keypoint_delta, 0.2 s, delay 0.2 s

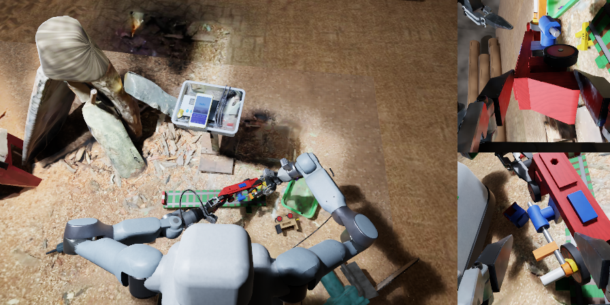R 125 1265 341, -77 58 -27, -9 32 94, 61. L -16 1283 306, 78 34 52, -18 93 -33, 57. Camera 1568, 0 92 40, 100 0 0

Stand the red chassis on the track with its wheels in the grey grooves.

R484504545531508471502506476 L500500500507462513493538487
